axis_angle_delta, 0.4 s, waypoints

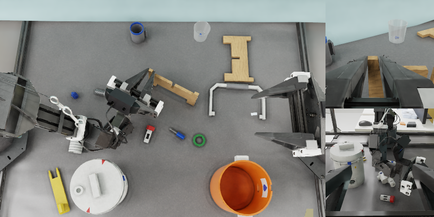R -2 -188 292, -3 100 -1, 100 3 2, 65. L 164 32 87, 89 -46 -2, -46 -89 -4, 12. Camera -145 -12 810, 28 1 -96, 2 -100 0

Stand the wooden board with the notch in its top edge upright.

right position: 0.0 0.0 0.0
left position: -0.1 -0.1 0.2; rotation: -0.98 -0.15 -0.16 0.6; gripper: 0.0
